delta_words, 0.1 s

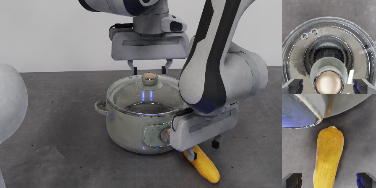R 159 451 542, 5 99 -16, 82 5 57, 71. L 23 301 690, 0 100 -1, 100 0 8, 68. Camera 506, 0 48 88, 100 0 0

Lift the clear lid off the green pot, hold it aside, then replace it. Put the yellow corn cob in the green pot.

R right 1 down 10 tipaway 1 tipright 1 open 1 L down 8 tipaway 0 open 1
